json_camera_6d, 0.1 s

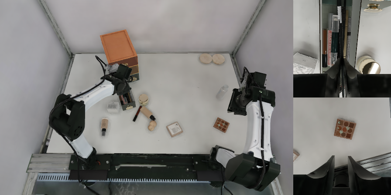R 399 60 824, 15 12 98, 94 28 -18, 23. L -125 -40 999, -7 -10 99, 91 -42 2, 4. Camera 940, -1 -51 -86
{"right": {"position": [0.399, 0.060, 0.824], "rotation": [0.300, -0.952, 0.068, 0.942, 0.283, -0.182], "gripper": 0.023}, "left": {"position": [-0.125, -0.040, 0.999], "rotation": [-0.416, -0.902, -0.119, 0.907, -0.421, 0.025], "gripper": 0.004}}

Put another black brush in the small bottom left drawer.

{"right": {"position": [0.399, 0.060, 0.824], "rotation": [0.300, -0.952, 0.066, 0.941, 0.284, -0.183], "gripper": 0.023}, "left": {"position": [-0.119, -0.046, 1.023], "rotation": [-0.435, -0.886, -0.159, 0.898, -0.440, -0.009], "gripper": 0.000}}
